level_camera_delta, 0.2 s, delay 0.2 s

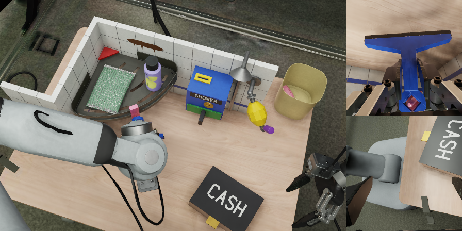R 250 795 156, -63 71 -32, 12 50 86, 99. L -88 892 372, -10 84 53, -99 -1 -17, 19. Camera 994, 0 90 43, 100 0 0

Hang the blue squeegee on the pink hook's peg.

R500500500500500500502 L498505506501500500481
